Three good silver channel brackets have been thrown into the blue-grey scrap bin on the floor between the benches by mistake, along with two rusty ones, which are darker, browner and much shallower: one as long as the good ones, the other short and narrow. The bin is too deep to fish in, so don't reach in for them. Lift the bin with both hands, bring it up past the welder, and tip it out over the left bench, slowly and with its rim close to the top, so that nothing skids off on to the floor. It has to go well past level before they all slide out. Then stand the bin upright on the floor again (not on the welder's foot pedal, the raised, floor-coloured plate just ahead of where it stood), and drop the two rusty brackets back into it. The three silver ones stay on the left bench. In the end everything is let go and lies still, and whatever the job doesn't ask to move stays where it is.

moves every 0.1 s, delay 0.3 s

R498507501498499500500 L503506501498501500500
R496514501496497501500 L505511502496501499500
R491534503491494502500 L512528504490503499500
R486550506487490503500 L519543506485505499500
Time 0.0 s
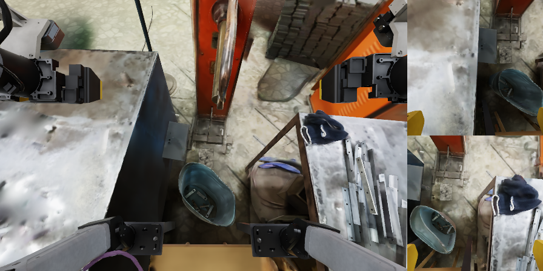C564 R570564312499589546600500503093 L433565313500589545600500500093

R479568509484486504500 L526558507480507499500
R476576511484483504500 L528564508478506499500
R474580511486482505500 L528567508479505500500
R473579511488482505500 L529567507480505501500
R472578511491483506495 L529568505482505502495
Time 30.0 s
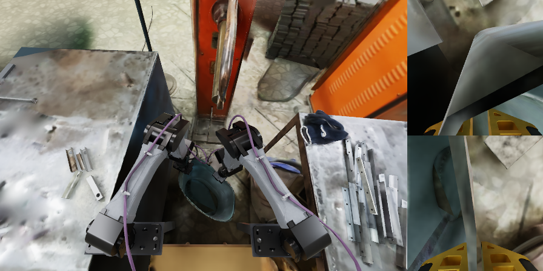C564 R517736309477597506565511575005 L472734317499600502588502452009

R493513479496500506496 L493514478495498500492
R493513479495500506496 L493514478495498500492
R493513479495500506496 L494514478495498500492
R495512485495500505496 L496513485495498500492
R497511491495500504496 L497512491495499501492
R499511496495500504496 L499511496495499501492
R501509500496500503496 L500510500496499501492
R501507504497500502496 L501508504496500501492
R502505507497500501496 L502506508497500501492
R502504504498500501540 L501505505498500501540
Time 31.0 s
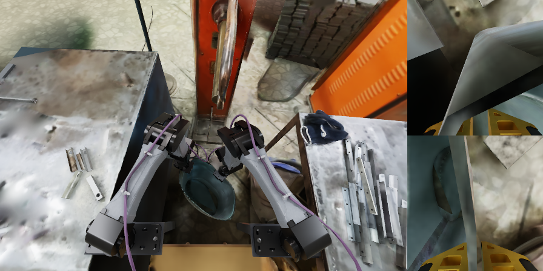C564 R518736311476597504565513575005 L473735319498600500588501452009

R500503501498500501540 L500504502499500500540
R500503497498499500540 L499504499499500500540
R503503492497499500532 L496505494498501501527
R503504491498499500524 L496505494498501501521
R503504490497499500509 L495505494498502501508
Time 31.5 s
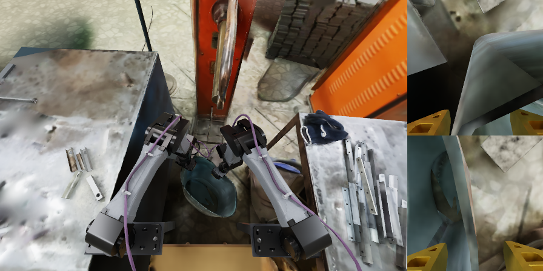C564 R517737315475597505566514574050 L475735323499600500588501453053

R503503490497498500500 L495505494498502501500
R503503490 L495505493497502501500
R503503490 L495504493497501501500
R504500490498499500500 L495500493497502502500
R505497491499499501500 L496495494496502502500
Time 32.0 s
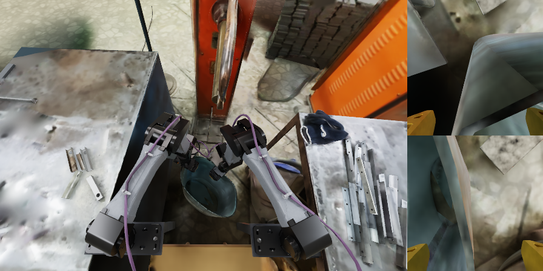C564 R517737315475597504566514574073 L475736323499600500589501454074

R509487491501499502500 L496483496494501503500
R510476496505500504500 L495472499493501504500
R513456505510501508500 L496452501490501506500
R511437520516501511500 L499433507490501507500
R508427534520501512500 L500413511489498508500
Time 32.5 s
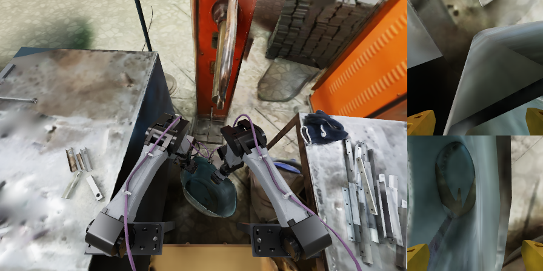C564 R521737305476597497566519573073 L473736319497600494588500453074

R507426540522500512500 L499403508488496509500
R506436535519499508500 L494400499486491509500
R507446526515499505500 L490401489484487510500
R507455520511499502500 L485402482484482510500
R508459517509499500500 L482402479485480510500
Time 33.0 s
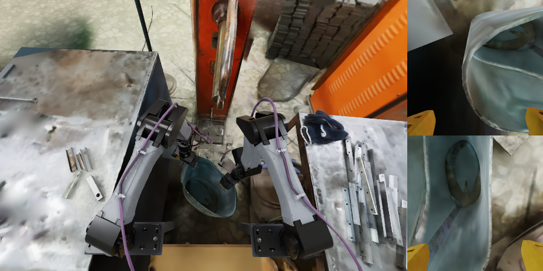C564 R530715302468594505568520571073 L475709324493598483589499454074

R510462515508500499500 L479400479486477509500
R511465513506500498500 L477400481488475508500
R513468509504501496500 L474400481489474508492
R515470505502501494500 L472401478490474507492
R516471502500501492500 L468403476491473507490
